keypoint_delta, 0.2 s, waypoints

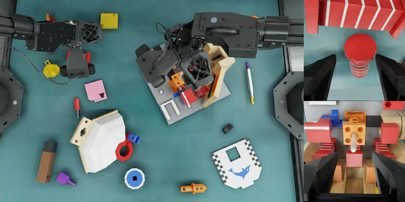R 99 647 220, -2 100 -4, -45 3 89, 43. L -208 762 374, -16 89 43, -98 -12 -13, 48. Camera 784, 3 98 21, 100 -3 0

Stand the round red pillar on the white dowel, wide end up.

R500500500500500500500500500 L489504506535506500449497490
